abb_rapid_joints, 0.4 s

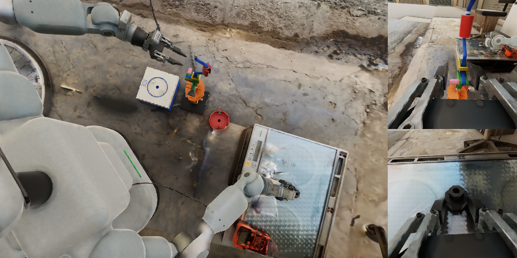R joints -43 58 6 65 62 -4 52, 603 -560 202, 55 -66 -52, -77 -64 0, 39. L joints 27 -4 31 -108 -72 -7 30, 476 188 478, 53 -80 -29, -82 -57 7, 36. Camera 319 -126 1253, 6 9 -99, 83 -56 0
T_ROB_R: MoveAbsJ [-42.6,57.7,6.1,64.9,62.1,-3.6,51.9], vmax, fine, tool0;
T_ROB_R: g_MoveTo 39.5;
T_ROB_L: MoveAbsJ [26.8,-4.0,30.9,-107.9,-72.3,-6.6,30.3], vmax, fine, tool0;
T_ROB_L: g_MoveTo 35.9;

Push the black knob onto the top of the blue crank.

T_ROB_R: MoveAbsJ [-42.7,57.5,6.2,65.2,62.1,-3.7,52.0], vmax, fine, tool0;
T_ROB_R: g_MoveTo 0.0;
